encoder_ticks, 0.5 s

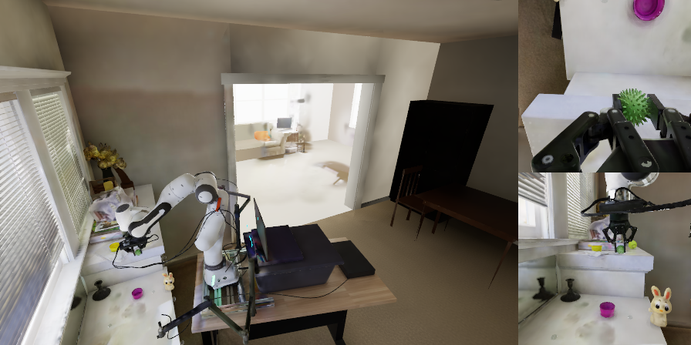R joints -27 -17 25 -143 -4 128 73, 440 -41 32, -1 -17 -98, 95 29 -6, 33. Camera -70 1235 1011, -16 -91 -37, -98 18 0
1746,1855,2333,426,2004,3501,2883,33

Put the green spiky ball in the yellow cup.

1714,1964,2293,609,1999,3439,2780,33
